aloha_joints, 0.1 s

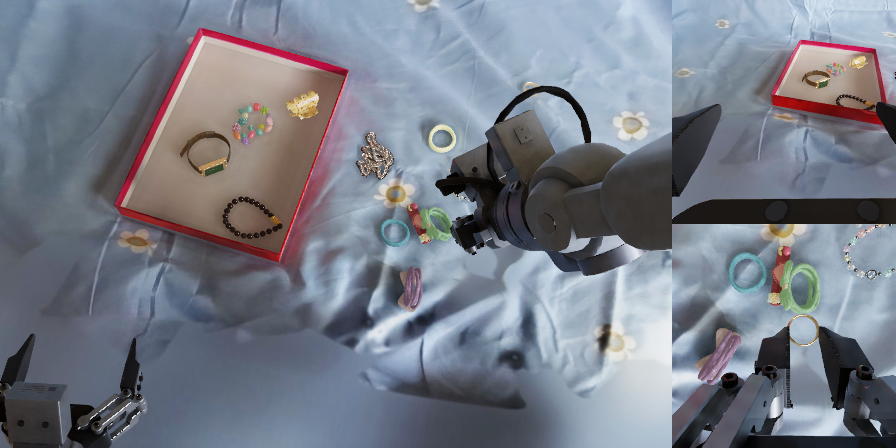R joints 49 61 -129 96 133 -5 10, 542 -194 85, 38 17 -91, 36 -93 -2, 20. L joints 100 -72 -31 -129 -12 12 -1, 418 213 191, 95 -15 -26, -16 -99 -1, 98. Camera 101 6 997, 45 -5 -89, -12 -99 0
[1.754, -1.257, -0.539, -2.246, -0.206, 0.204, -0.014, 1.00, 0.855, 1.067, -2.243, 1.678, 2.318, -0.090, 0.183, 0.21]

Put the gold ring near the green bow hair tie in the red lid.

[1.754, -1.257, -0.539, -2.246, -0.206, 0.204, -0.014, 1.00, 0.865, 1.073, -2.234, 1.679, 2.324, -0.096, 0.187, 0.00]
